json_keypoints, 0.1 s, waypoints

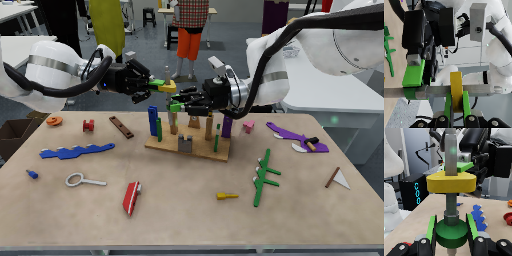R 467 45 231, -27 96 0, 96 27 3, 40. L 465 79 289, -26 -97 -1, -1 -1 100, 14. Camera -75 5 557, 79 -3 -61, -2 -100 2
{"right": {"points": [499.2, -71.1, 231.3, 438.2, 36.6, 230.2, 496.3, 52.6, 231.9]}, "left": {"points": [496.3, 194.6, 290.2, 465.2, 78.5, 305.7, 465.5, 78.9, 271.7]}}

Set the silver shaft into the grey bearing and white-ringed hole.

{"right": {"points": [498.9, -70.8, 231.4, 457.3, 42.2, 231.1, 476.8, 47.6, 231.6]}, "left": {"points": [497.0, 194.7, 282.9, 466.0, 78.6, 291.6, 466.3, 78.8, 271.6]}}
